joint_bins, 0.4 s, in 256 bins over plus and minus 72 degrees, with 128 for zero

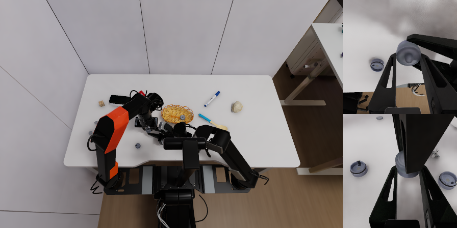R joints 59 132 -43 -78 15 -1, 231 143 49, 27 95 -18, 96 -27 0, 26. L joints -37 110 -87 66 -1 -35, 231 150 73, 1 -1 -100, -2 -100 1, 29. Camera -167 38 937, 49 -1 -87, 0 -100 1

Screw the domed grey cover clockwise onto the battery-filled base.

128 129 129 125 128 128 1 128 128 128 128 127 211 0
